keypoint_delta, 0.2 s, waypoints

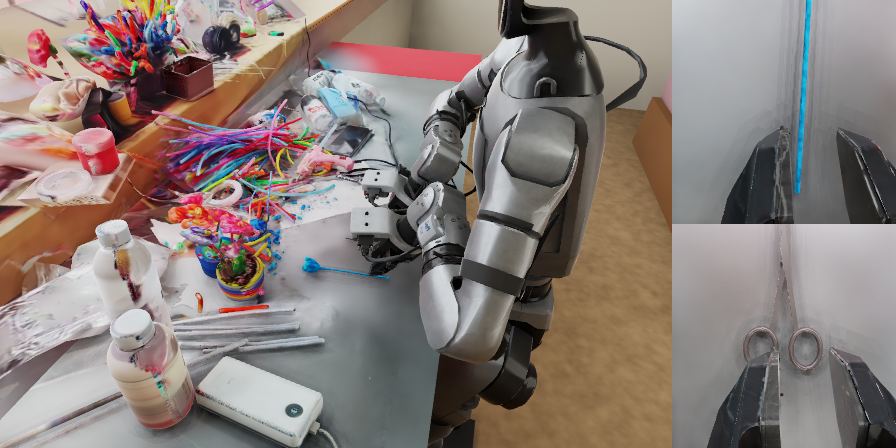R 92 527 634, -40 91 11, 24 -1 97, 22. L 61 516 537, -47 85 23, 7 -22 97, 20. Camera 557, 0 63 78, 100 0 0

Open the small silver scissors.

R500497499500500501497501492 L500498500497498502497499503
